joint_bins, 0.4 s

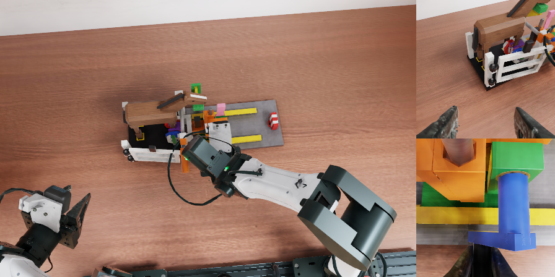R joints 48 109 58 -15 25 41, 314 3 38, 55 -1 -83, 4 -100 3, 13. L joints 66 60 44 -79 64 96, 190 306 218, 80 -39 -45, -44 -90 1, 40. Camera 49 61 910, 33 -4 -94, -8 -100 1

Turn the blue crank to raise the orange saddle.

126 120 134 116 127 126 0 128 128 128 128 128 128 107
